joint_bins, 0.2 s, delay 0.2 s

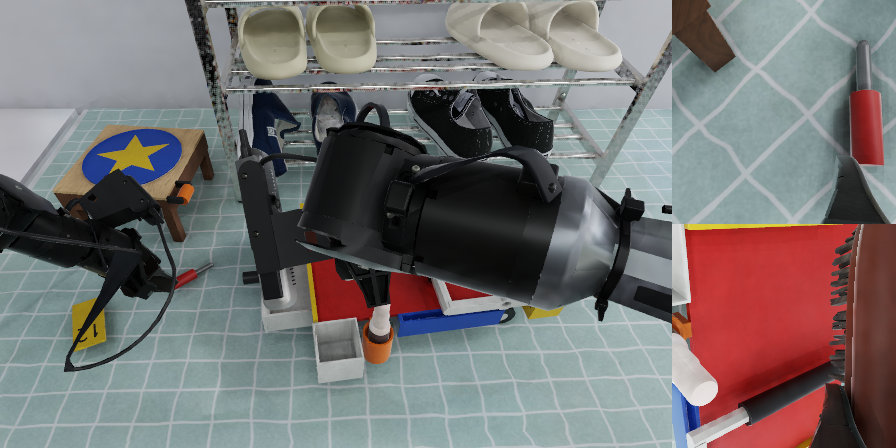R joints 62 107 -96 -38 70 -28, 305 24 222, 66 -3 -75, 74 19 65, 42. L joints 12 103 -59 -39 42 89, 377 297 57, 32 -34 -88, -74 -67 -1, 40. Camera 6 48 538, 69 0 -72, -1 -100 -1

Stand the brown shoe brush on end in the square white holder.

134 128 135 117 127 114 0 128 128 128 128 128 128 103
